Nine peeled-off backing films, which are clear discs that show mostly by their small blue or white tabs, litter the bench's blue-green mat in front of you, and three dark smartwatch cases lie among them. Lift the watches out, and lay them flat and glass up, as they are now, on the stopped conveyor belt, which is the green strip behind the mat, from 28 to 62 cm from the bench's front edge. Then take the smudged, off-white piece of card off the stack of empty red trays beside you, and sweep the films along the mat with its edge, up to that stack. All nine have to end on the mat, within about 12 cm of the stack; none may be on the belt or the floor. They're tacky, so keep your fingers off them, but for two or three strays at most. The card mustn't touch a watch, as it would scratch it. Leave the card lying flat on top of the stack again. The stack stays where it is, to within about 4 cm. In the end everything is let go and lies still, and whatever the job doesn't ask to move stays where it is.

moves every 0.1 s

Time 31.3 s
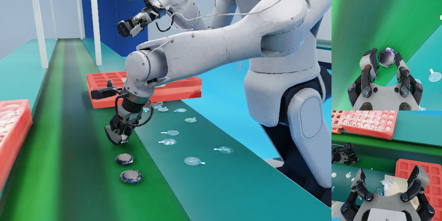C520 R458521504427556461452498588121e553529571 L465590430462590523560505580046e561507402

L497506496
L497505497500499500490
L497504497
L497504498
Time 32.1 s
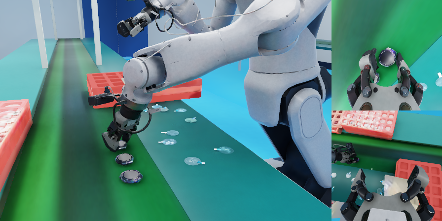C520 R458521504427556461452498588121e553529571 L463593428461590522558505581049e559506404

L500500501500500500518
hold
hold
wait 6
L500477501502499500500
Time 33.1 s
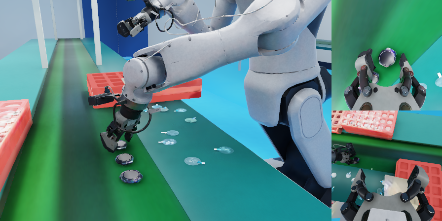C520 R458521504427556461452498588121e553529571 L463593428461590522558505581067e559506404

L501454503504497500500
L502449511510493502482
L508458521515491501482
L515476528516490500489
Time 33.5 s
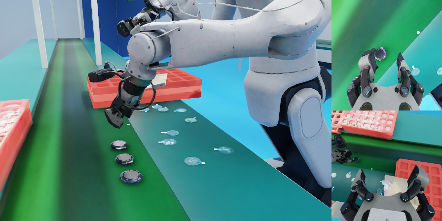C520 R458521504427556461452498588121e553529571 L466574435458585532549492587051e567508396

L514486530516490501500
L511497519509494500500
L510500518509494500500
L511499523513491500500
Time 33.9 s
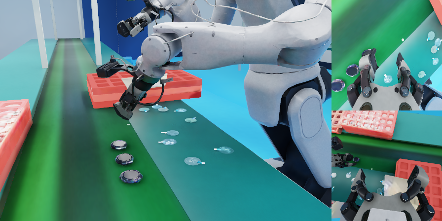C520 R458521504427556461452498588121e553529571 L470572445454579541540478589051e574513396

L515502529516489499500
L514502528516489500500
L514500528517490500500
L514500528517490500500
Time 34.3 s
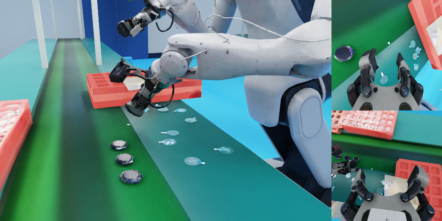C520 R458521504427556461452498588121e553529571 L475571457447568550526457586051e583521400

L513501526516489500500
L513501528516489500500
L513501527516490499500
L513500527517490499500
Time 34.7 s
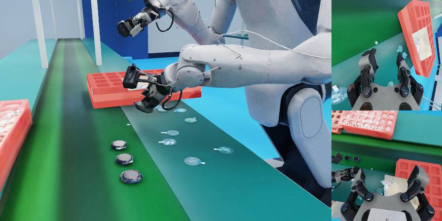C520 R458521504427556461452498588121e553529571 L479571468439556556514438577051e592526407

L513501526516489500500e527514526
L514501527516489500500e528512528
L514501528517489499500
L514501528517489499500
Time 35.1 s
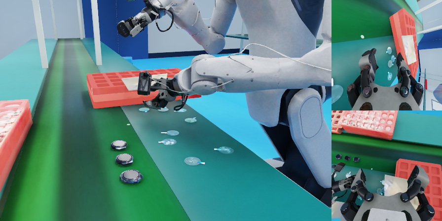C520 R458521504427556461452498588121e553529571 L484570478430542557503422562051e603531417

L514501529516489499500
L515501529516489499500
L515501531516490500500
L517503532516490499500
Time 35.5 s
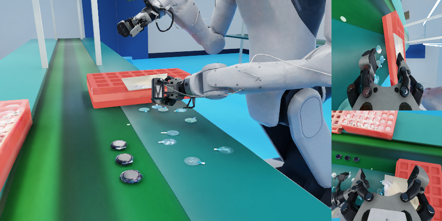C520 R458521504427556461452498588121e553529571 L489569490421529553496410543051e611532428

L517504535515490499500
Re500500500 L511503523509495499500e508499516
Re500500500 L505504509503499498500e500500498
Re500500500 L500502499e495501488
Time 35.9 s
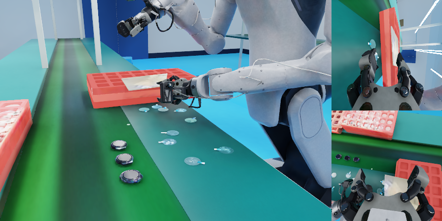C520 R458521504427556461452498588121e553529571 L492570497417524551492406532051e614532434

L505501512504497500500
Re500500500 L505501512504497500500e500500503
Re500500500 L505502509e498500497
Re500500500 Le494501489
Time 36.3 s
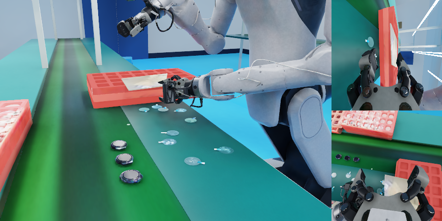C520 R458521504427556461452498588121e553529571 L493570500416522549491404528051e614532433

Re500500500 Le493501488
L502501507502499501500
Re500500500 L502501507e497500499
Re500500500 L503503505e495500493
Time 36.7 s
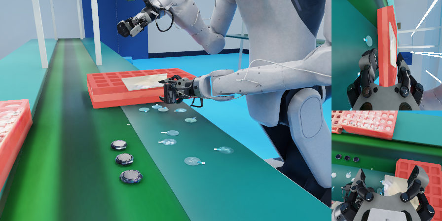C520 R458521504427556461452498588121e553529571 L494570502415520549492404526051e612532432

Re500500500 Le493501487
L501502508501499499500
Re500500500 L501502508e494500499
Re500500500 L501501506e493500494
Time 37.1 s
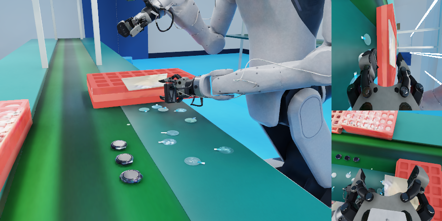C520 R458521504427556461452498588121e553529571 L494569504415520548491403524051e610532430

L500502506501499500500
Re500500500 L501503506e493500497
Re500500500 L501502504e492500493
L500502505501499500500
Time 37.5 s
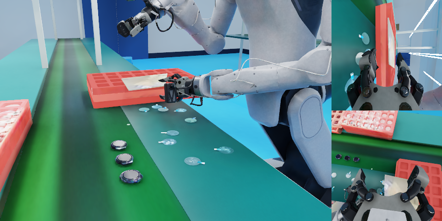C520 R458521504427556461452498588121e553529571 L493569506414519548491403522051e607532429

Re500500500 L501503504e494500497
Re500500500 L502502503e492500493
L500502504
Re500500500 L500503503e493500496
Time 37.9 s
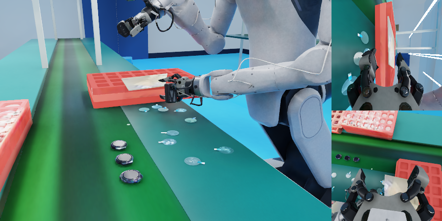C520 R458521504427556461452498588121e553529571 L494569508414518547491403522051e605532428

L501502505501499499500
L501503505
Re500500500 L501503504e495500499
L501503504501499500500
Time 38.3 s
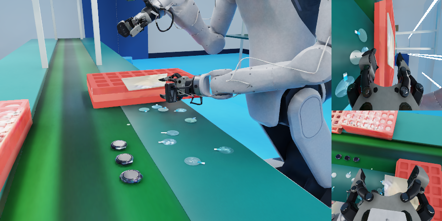C520 R458521504427556461452498588121e553529571 L494569510413518547491402520051e604532429

Re500500500 L500502502e493499496
L501503503
Re500500500 L501502502e493499495
L501504502501499499500
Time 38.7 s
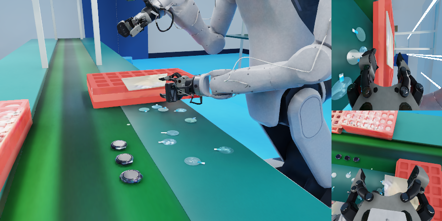C520 R458521504427556461452498588121e553529571 L494569512413517546491402518051e602532429

Re500500500 L501504501e494499497
Re500500500 L501504500e492499493
L500503502
L500504501
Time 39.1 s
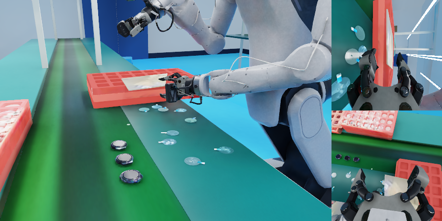C520 R458521504427556461452498588121e553529571 L494569513413516546491402518051e600532428

L501503500
L501502498
L501503498
L501503498
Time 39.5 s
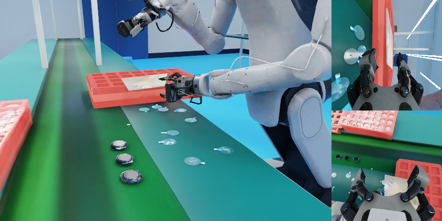C520 R458521504427556461452498588121e553529571 L494569513413516546491402518051e600532428

L501503498
L500503498
L500502499
hold
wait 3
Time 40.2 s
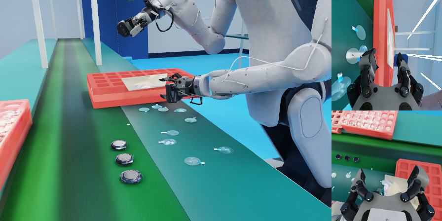C520 R458521504427556461452498588121e553529571 L494570513413517546490402518051e599531428

Re500500500 L500500499500500500489e497499497
L495500514500500500489
Re500500500 L495499514500500500493e488498509
Re500500500 L498496511e489498502
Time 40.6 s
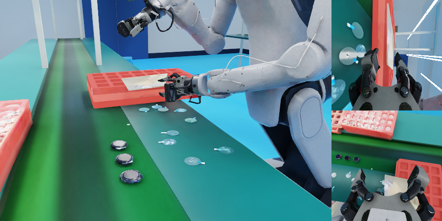C520 R458521504427556461452498588121e553529571 L493570516413517546490402518040e597531430

L494499515
L494500517
Re500500500 L497496512501500501485e491498507
L494500516500500500485
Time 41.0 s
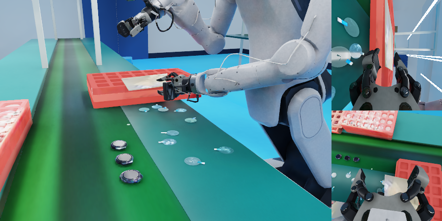C520 R458521504427556461452498588121e553529571 L491570520413517545490402518035e593530433

Re500500500 L495500515500500500490e487496511
L492496524
Re500500500 L495500515e488495512
L497497512
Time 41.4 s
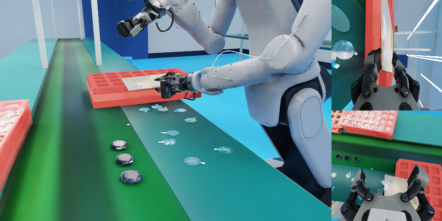C520 R458521504427556461452498588121e553529571 L489570528413517545490402518026e587528439

L498494504499500500491
L499487503500500500491
L499482503501500501488
L499485501501500500492
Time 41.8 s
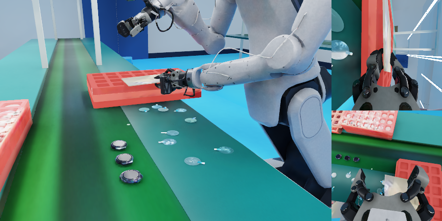C520 R458521504427556461452498588121e553529571 L488566529413517545490402518013e587528438

L499484501501500500485
L498484501500500500489
L501478493
L504472485
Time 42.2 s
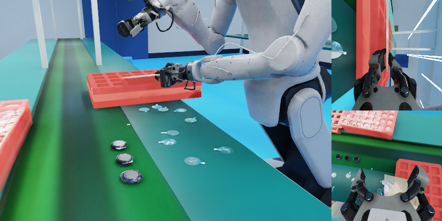C520 R458521504427556461452498588121e553529571 L488560528413518546490402519004e587528435

L503479489
L501491497
hold
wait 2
L505499486
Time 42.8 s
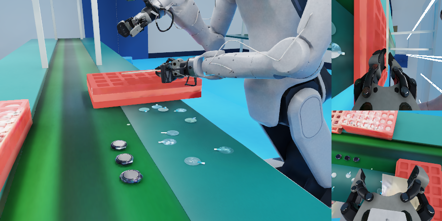C520 R458521504427556461452498588121e553529571 L489555526413517546490402519004e589529432

L510499472500500498497
L516501454
L519498445
L522500438
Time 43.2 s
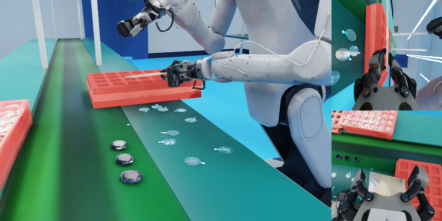C520 R458521504427556461452498588121e553529571 L495555509413519546488402519004e596530416

L522499438e538492452
L522500438e539488456
L522503437
L521507437
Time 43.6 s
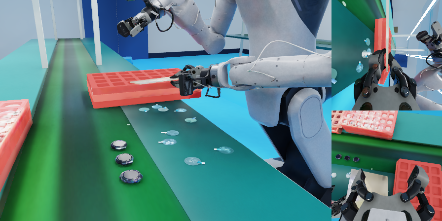C520 R458521504427556461452498588121e553529571 L505555481413519546489402518004e612523395

L521509438
L521510437498501499497
L522511437
L521510437e525468472
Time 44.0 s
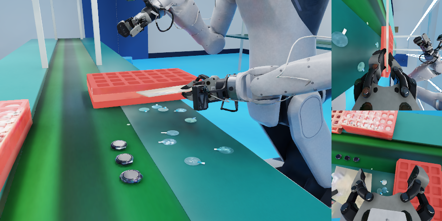C520 R458521504427556461452498588121e553529571 L514559456414519547489402519004e621511380

L521511438e523469477
L521512437498500499497
L521513436497501499497
L521513436
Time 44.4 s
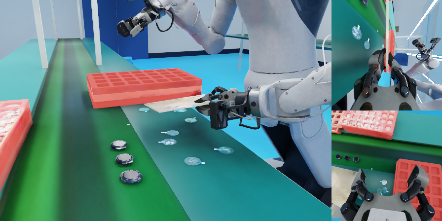C520 R458521504427556461452498588121e553529571 L522562432414519547489403520004e628499371

L521513435
L522513436498500498497
L521513436
L521512436498501499497
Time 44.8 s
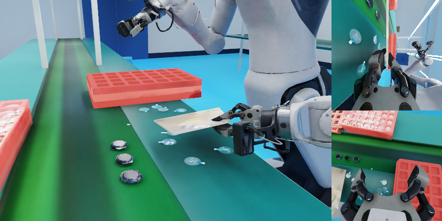C520 R458521504427556461452498588121e553529571 L531567407415521548488403521004e630490367

L521512436
L520512435e504500501
L520512436497500499497e503506504
L520512436
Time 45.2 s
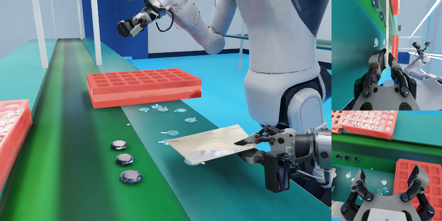C520 R458521504427556461452498588121e553529571 L539570385416522549488403522004e631490366

L519512437
L514515450498499499497
L509516462
L504515480498500500497e492525514
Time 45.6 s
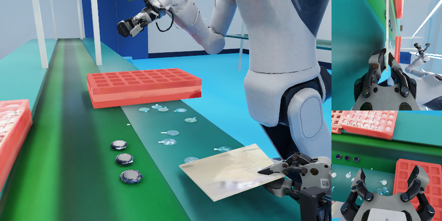C520 R458521504427556461452498588121e553529571 L546577364416525549486404525004e626498370

L500514489497499500497
L499510495
L500507498
L498503500
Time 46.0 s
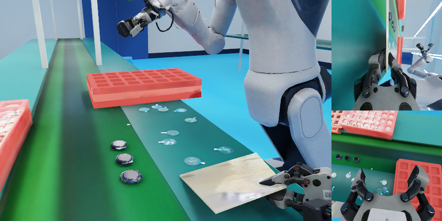C520 R458521504427556461452498588121e553529571 L546580362416526548486405527004e624503372

hold
hold
hold
L495501509
L491501518
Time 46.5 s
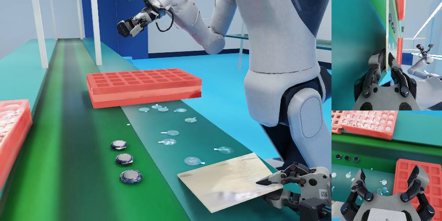C520 R458521504427556461452498588121e553529571 L544580363415526547486405527004e625503372

L493501526
L495502527
L495502527e514500504
L494501526e514502506
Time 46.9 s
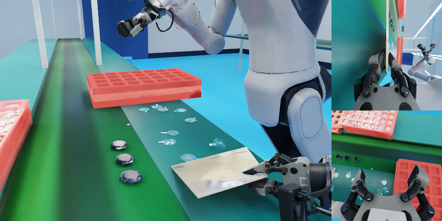C520 R458521504427556461452498588121e553529571 L540580372416526547486405527004e628501372

L492501525500502499497
L490501525500503499497
L490501524501504499497
L490502524501504499497e502508507
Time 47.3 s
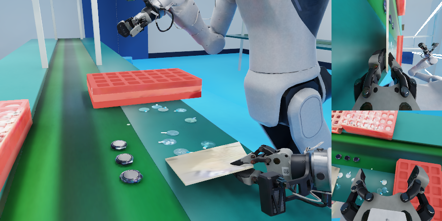C520 R458521504427556461452498588121e553529571 L535580381417526550486405528004e630502374

L489502525500504499497e503510509
L490501525
L490501523501503500496
L490501524501504500497
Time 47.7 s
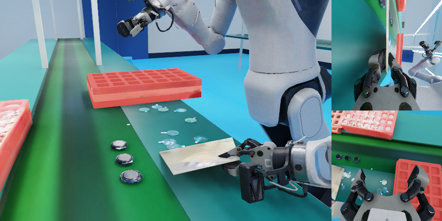C520 R458521504427556461452498588121e553529571 L531580389419526553487405528004e630505376

L490502525500503499497
L491502526500502499497
L493502527
L494502527
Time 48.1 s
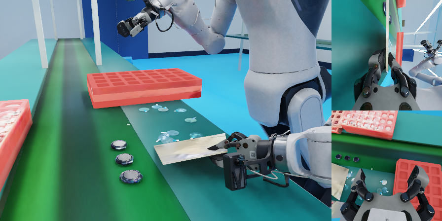C520 R458521504427556461452498588121e553529571 L526580398420526554488405529004e629507377

L495502527e503509510
L495503527e503510511
L494502526
L494502526501502500497
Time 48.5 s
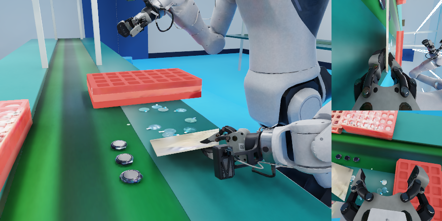C520 R458521504427556461452498588121e553529571 L523580406420527554488405528004e630509380

L494502526
L494502526
L494501526
L494502527
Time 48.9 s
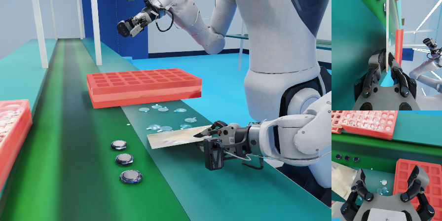C520 R458521504427556461452498588121e553529571 L519580416420526555488405528004e629512383

L494502527
L494502527
L494501526
L494501526
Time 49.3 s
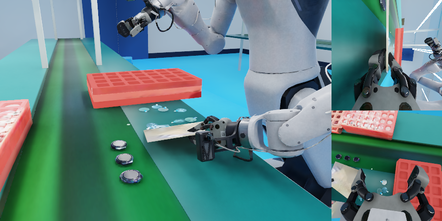C520 R458521504427556461452498588121e553529571 L516580425420526555488405528004e628515386

L493502527
L493502527
L494501526
L494501526
